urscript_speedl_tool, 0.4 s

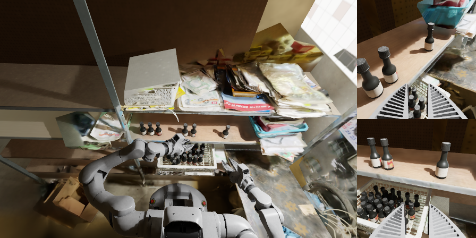R 338 1021 463, -25 47 84, 96 0 28, 43. L 101 962 557, 66 58 49, 59 1 -81, 34. Camera 1075, 2 79 62, 100 -3 0

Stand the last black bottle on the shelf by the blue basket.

speedl(in_tool([0.000, 0.000, 0.000, 0.00, 0.00, 0.00]), a=5) # right
rq_move(161) # right
speedl(in_tool([-0.121, -0.051, -0.041, 0.11, 0.01, -0.10]), a=5) # left
rq_move(181) # left
